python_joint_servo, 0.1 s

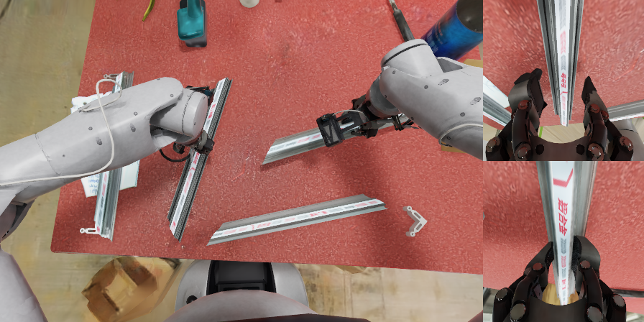R joints 52 -63 -71 -85 -33 -57 6, 466 -292 89, 0 3 -100, 97 26 0, 25. L joints -19 -64 20 -88 -24 38 -68, 433 106 61, 0 0 -100, -31 -95 0, 51. Camera 234 -2 753, 22 -1 -97, -4 -100 0
right.servo_j([0.899, -1.108, -1.245, -1.480, -0.568, -0.989, 0.101])
right.gripper.move(0.025)
left.servo_j([-0.332, -1.109, 0.347, -1.539, -0.419, 0.660, -1.194])
left.gripper.move(0.051)

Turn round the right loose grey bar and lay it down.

right.servo_j([0.914, -1.121, -1.273, -1.462, -0.992, -0.993, -0.260])
right.gripper.move(0.011)
left.servo_j([-0.351, -1.115, 0.373, -1.539, -0.452, 0.652, -1.172])
left.gripper.move(0.052)
